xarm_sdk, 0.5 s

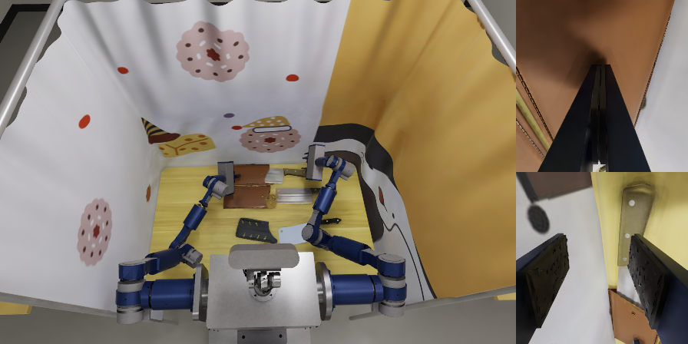R 610 -232 126, 48 16 -86, -88 12 -47, 41. L 604 99 25, 50 -35 -79, 84 1 54, 0. Camera -112 21 1369, 48 -2 -88, -3 -100 1
right.set_servo_cartesian([609.9, -232.0, 125.7, -151.6, 11.6, -91.8])
right.set_gripper_position(406)
left.set_servo_cartesian([604.4, 98.5, 24.7, 145.8, 17.4, 79.0])
left.set_gripper_position(0)

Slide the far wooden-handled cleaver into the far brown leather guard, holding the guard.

right.set_servo_cartesian([605.0, -286.2, 32.2, -154.5, 9.5, -91.7])
left.set_servo_cartesian([602.8, 98.7, 22.8, 146.9, 17.3, 79.4])
